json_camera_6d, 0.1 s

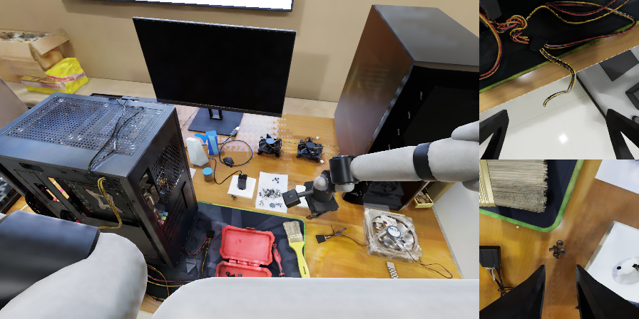R 232 162 738, 1 70 72, -15 -71 69, 28. L -341 322 504, 29 31 91, 82 41 -40, 89. Base. Camera 678, 0 -70 -72
{"right": {"position": [0.232, 0.162, 0.738], "rotation": [-0.988, 0.116, -0.098, -0.151, -0.706, 0.692], "gripper": 0.028}, "left": {"position": [-0.341, 0.322, 0.504], "rotation": [0.498, -0.857, 0.131, 0.818, 0.415, -0.399], "gripper": 0.089}, "base": [0.000, 0.000, 0.000]}

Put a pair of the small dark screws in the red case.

{"right": {"position": [0.227, 0.173, 0.740], "rotation": [-0.988, 0.113, -0.105, -0.154, -0.696, 0.702], "gripper": 0.028}, "left": {"position": [-0.341, 0.322, 0.504], "rotation": [0.499, -0.857, 0.132, 0.818, 0.415, -0.399], "gripper": 0.090}, "base": [0.000, 0.000, 0.000]}
